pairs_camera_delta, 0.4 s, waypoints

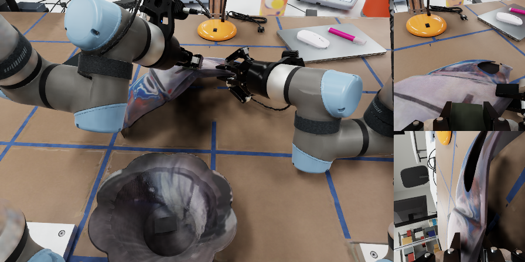R 63 -152 677, -61 -28 74, 14 88 45, 22. L -13 -169 649, 45 -6 89, 86 31 -41, 38. Camera 481, -1 -68 -73

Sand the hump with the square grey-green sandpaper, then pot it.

R: position x=+1 y=+2 z=+1 rotation rx=-0.4 ry=+0.1 rz=-0.1 grip=-22 | L: position x=+4 y=+4 z=-4 rotation rx=+0.8 ry=-0.5 rz=+0.5 grip=-37
